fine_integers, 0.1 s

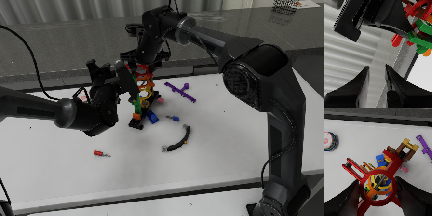R 417 -5 185, 35 25 -90, 22 -96 -18, 48. L 392 89 212, 99 -8 -7, -10 -32 -94, 24. Camera -172 -31 582, 72 -4 -70, -9 -99 -4
41663,-456,18539,-28478,-2727,-5675,4849,39223,8879,21180,-14843,11510,-14588,2440

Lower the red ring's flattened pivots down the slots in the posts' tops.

41701,-430,18532,-28466,-2721,-5693,498,39219,8882,21184,-14835,11509,-14591,2518
